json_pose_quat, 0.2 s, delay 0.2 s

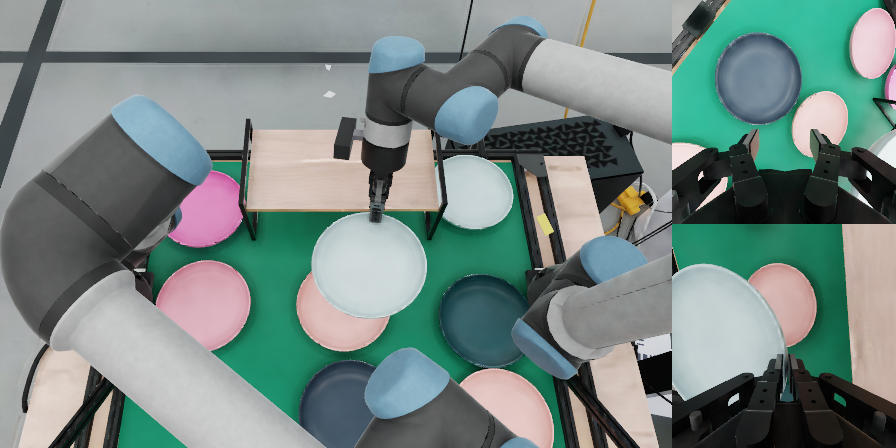R 107 -63 240, -40 4 -92, 90 -16 -40, 6. L -221 -84 239, 32 27 -91, 71 57 42, 51. Camera -288 18 1018, 43 -1 -90, -1 -100 1
{"right": {"position": [0.107, -0.063, 0.240], "rotation": [0.149, -0.747, -0.632, 0.141], "gripper": 0.006}, "left": {"position": [-0.221, -0.084, 0.239], "rotation": [0.091, 0.421, 0.881, 0.195], "gripper": 0.051}}

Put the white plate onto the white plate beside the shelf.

{"right": {"position": [0.224, -0.175, 0.253], "rotation": [0.145, -0.723, -0.661, 0.140], "gripper": 0.000}, "left": {"position": [-0.223, -0.085, 0.239], "rotation": [0.091, 0.420, 0.881, 0.195]}}
